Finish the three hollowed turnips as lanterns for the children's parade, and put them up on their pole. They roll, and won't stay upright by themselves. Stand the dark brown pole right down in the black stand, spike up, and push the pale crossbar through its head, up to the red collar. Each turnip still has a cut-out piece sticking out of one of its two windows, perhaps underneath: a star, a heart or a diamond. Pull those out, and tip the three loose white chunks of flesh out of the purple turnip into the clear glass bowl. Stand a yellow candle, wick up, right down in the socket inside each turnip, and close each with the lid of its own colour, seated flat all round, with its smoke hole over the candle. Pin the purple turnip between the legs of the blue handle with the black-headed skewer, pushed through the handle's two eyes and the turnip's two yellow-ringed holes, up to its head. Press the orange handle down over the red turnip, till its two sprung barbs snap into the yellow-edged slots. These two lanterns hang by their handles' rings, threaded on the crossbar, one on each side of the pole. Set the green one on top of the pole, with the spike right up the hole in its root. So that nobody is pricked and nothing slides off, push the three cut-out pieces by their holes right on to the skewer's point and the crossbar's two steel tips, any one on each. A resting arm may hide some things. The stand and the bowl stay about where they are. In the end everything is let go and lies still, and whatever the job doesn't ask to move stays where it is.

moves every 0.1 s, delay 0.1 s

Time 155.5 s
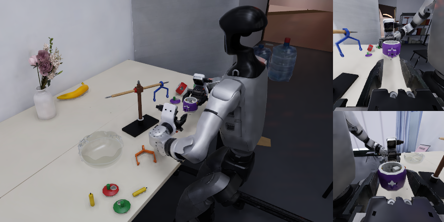C531 R522639503453500412412505547061e587625544 L515641492550497586586501450036e518628418

L510499510501501499500
L509500508
L507501507
L506501507
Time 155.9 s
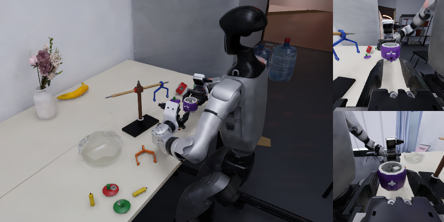C531 R522639503453500412412505547061e587625544 L518640495551495586586500449036e518629419

L506500508
L506500508
L505501506
L503501504
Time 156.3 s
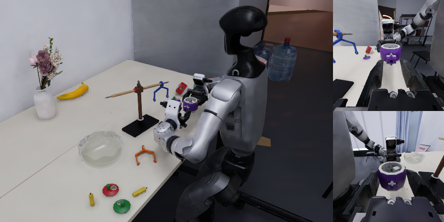C531 R522639503453500412412505547061e587625544 L519640497551495586586500449036e518629420

L502501502
L502501501
L502501501
L502501501
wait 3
